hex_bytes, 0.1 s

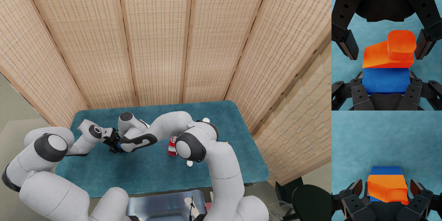R -272 1023 560, -19 98 1, -9 0 -100, 85. L -299 1060 563, 64 77 -6, -9 0 -100, 61. Camera 1083, 0 76 65, 100 -1 0

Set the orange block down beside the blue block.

800800800800800800000800800800800800800C1C
